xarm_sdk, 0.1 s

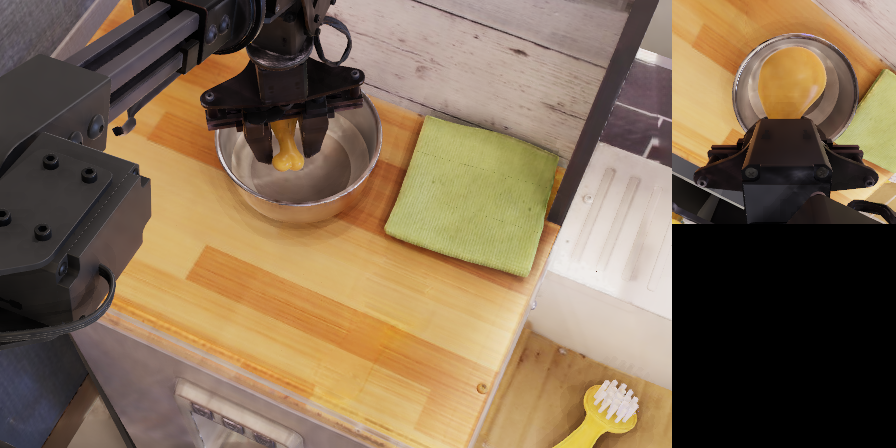R 332 27 75, 2 1 -100, 58 -81 0, 20. Camera 21 -158 607, 44 21 -88, 43 -90 0
arm.set_servo_cartesian([332.1, 27.1, 74.6, 179.8, -1.1, 35.5])
arm.set_gripper_position(326)

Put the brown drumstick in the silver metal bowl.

arm.set_servo_cartesian([336.9, 22.6, 72.0, 180.2, -1.0, 35.3])
arm.set_gripper_position(0)
